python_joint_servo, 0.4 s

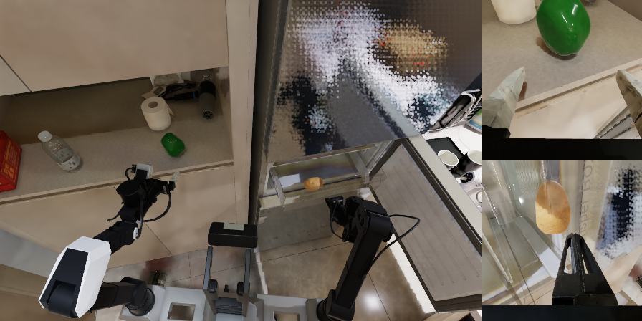R joints -16 119 -23 -64 25 74, 397 -363 66, 81 22 -55, -54 -12 -83, 0. L joints -8 73 -32 -36 2 2, 355 268 317, 96 -14 -22, -15 -99 -1, 100. Camera -94 -30 1048, 57 4 -82, 6 -100 -1
right.servo_j([-0.271, 2.070, -0.405, -1.122, 0.443, 1.289])
right.gripper.move(0.000)
left.servo_j([-0.140, 1.266, -0.550, -0.623, 0.027, 0.030])
left.gripper.move(0.100)

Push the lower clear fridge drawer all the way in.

right.servo_j([-0.173, 2.172, -0.647, -1.113, 0.373, 1.360])
left.gripper.move(0.101)
